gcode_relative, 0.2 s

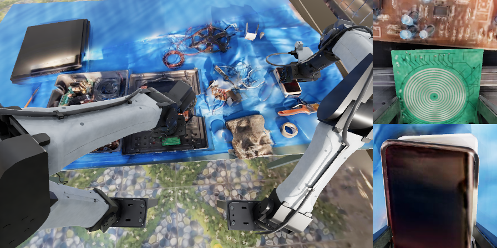R 498 -418 35, 29 2 -96, 7 -100 0, 66. L 262 64 22, 18 2 -98, 10 -100 0, 64. Camera 53 -1 547, 42 1 -91, 2 -100 -1

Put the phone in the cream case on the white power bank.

T1 G91 G1 X2.2 Y-0.8 Z8.5 A-0.3 B-0.7 C0.0 S26.0
T2 G91 G1 X0.0 Y0.0 Z0.0 A0.1 B0.2 C0.0 S23.1
